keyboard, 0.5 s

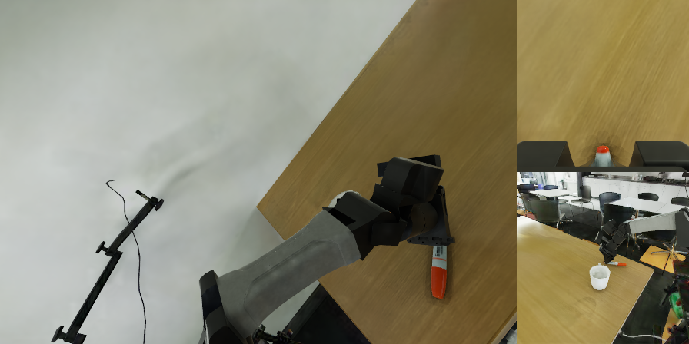R -33 528 283, 27 85 46, 86 1 -52, 16. Camera 547, -46 46 76, 71 71 0

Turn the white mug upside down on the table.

> a6 r20 i1 z22
